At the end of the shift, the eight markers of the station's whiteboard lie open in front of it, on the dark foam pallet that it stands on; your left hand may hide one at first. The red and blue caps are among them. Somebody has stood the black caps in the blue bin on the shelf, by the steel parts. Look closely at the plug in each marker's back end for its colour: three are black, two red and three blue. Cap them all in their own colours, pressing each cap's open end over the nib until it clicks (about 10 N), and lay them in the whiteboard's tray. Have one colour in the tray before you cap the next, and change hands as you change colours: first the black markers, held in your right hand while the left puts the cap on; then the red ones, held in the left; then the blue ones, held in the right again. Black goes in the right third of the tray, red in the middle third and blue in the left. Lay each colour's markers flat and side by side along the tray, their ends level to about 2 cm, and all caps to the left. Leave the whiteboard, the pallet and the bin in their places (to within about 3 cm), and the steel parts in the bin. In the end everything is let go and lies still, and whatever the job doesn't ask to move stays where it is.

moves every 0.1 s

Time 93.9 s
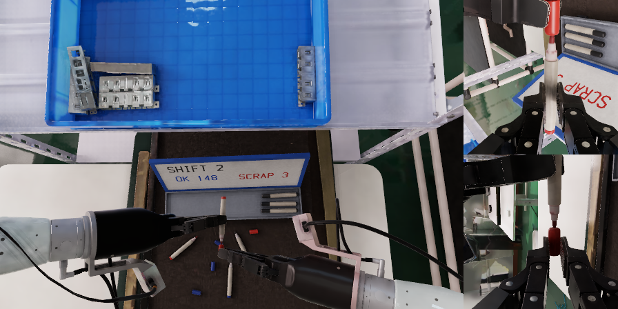C577 R488656233409536520537593500010e602593173 L490655250579561509438578506009e403579191

R507498519501505499491 L506501482497504499492
R507498519501505499491 L507501482497504499492
R507499520502505499491 L507502482497504500492
R507499520502504500491 L506502483498503500492
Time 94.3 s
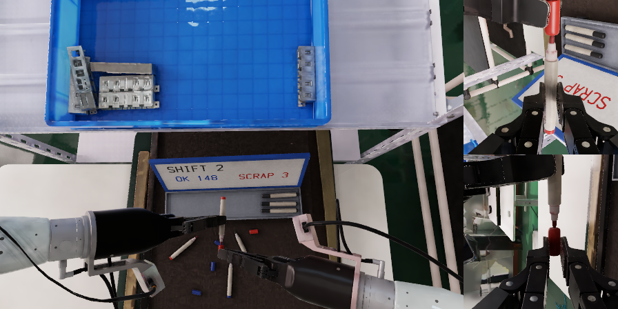C577 R488656233409536520537593500010e603593173 L490655250579561509438578506009e403579191

R507499520501504500491 L507502483498504499492
R507499520501505499491 L506501482497504499492
R507498520501505499491 L507501482497503499492
R507498520502505499491 L507501483498504499492
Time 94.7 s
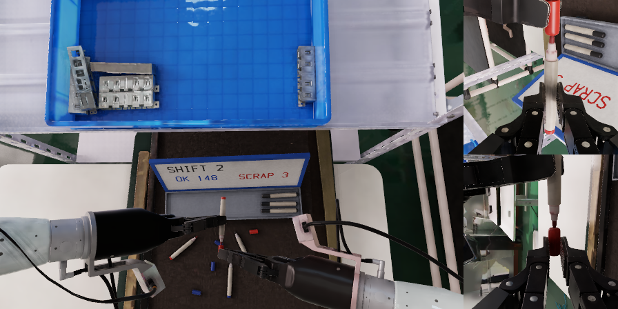C577 R488656233409536520537593500010e603593173 L490655250579561509438578506009e403579191

R500500500500500500491 L500500500500500500492
hold
hold
R501500503
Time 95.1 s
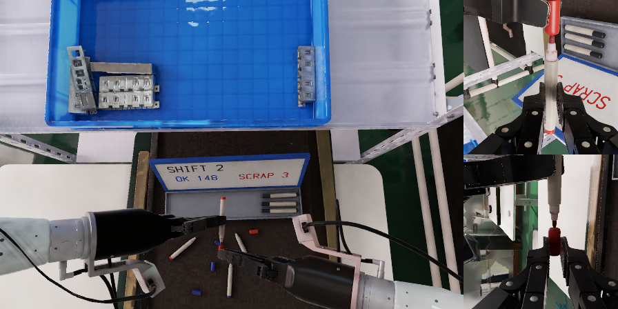C577 R488656233409536520537593500010e603593172 L490655250579561509438578506009e403579191

R501500503
R504499505501503500491 L505500495499503499492
R507499507502506500491 L509501492498505499492
R507500507501505500491 L508502492498503499492
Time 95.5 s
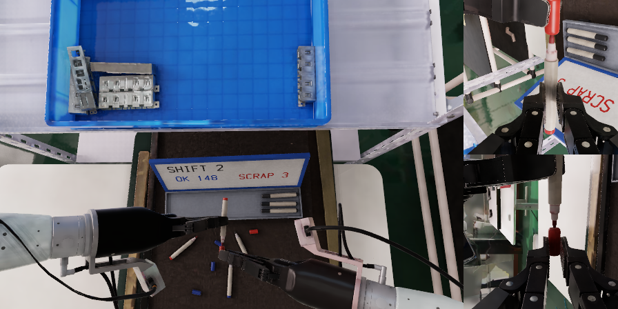C577 R488656233409536523537593500010e604593170 L491655249579561507439579507009e405579193

R505500504501503499491 L506501494
R503499501 L503501494
R502500499 L502501494
R501500496 L501502495
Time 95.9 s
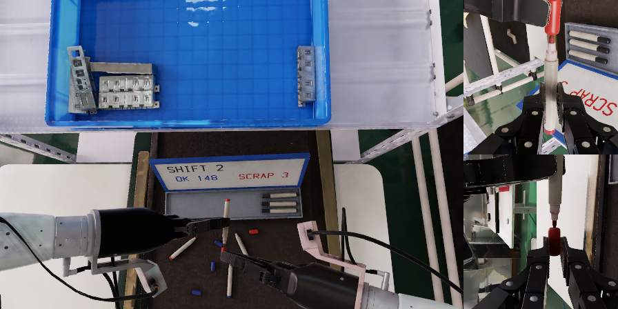C577 R489656232410536524537593500010e606593168 L492655249579560506439579507009e406579193

R500500495 L501502496
R500500494 L501501498
R500500495
R500499497
